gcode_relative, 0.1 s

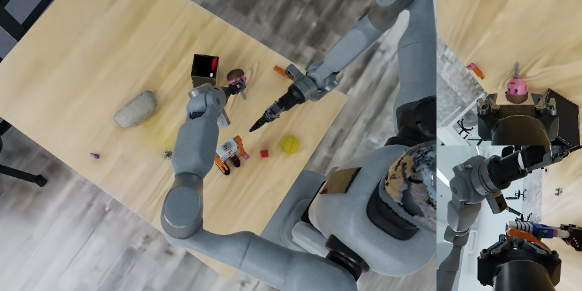R 356 -63 206, 30 95 -1, 6 -3 -100, 8. L 504 -186 102, 3 -61 -79, 61 64 -47, 75. Camera 251 250 1356, 14 -18 -97, -82 -57 -1

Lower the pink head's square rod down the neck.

T1 G91 G1 X0.0 Y0.0 Z0.0 A0.0 B0.0 C0.0 S7.4
T2 G91 G1 X1.0 Y-2.7 Z-2.4 A-0.6 B-0.2 C-0.4 S75.4
